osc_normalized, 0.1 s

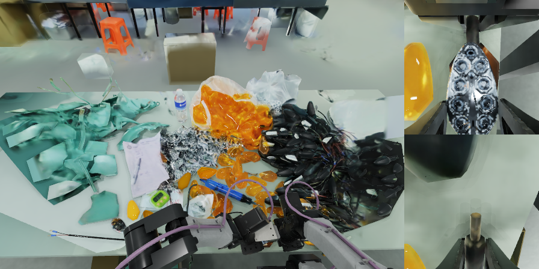R 126 -224 20, 5 2 -100, -99 -12 -5, 15. L 119 -132 49, 6 -56 -83, -99 -11 0, 41. Camera -62 75 827, 67 -2 -74, -2 -100 0

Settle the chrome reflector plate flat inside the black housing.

[0.000, 0.000, 0.000, 0.000, 0.000, 0.000, 0.75, 0.000, 0.000, 0.000, 0.000, 0.000, 0.000, 0.18]
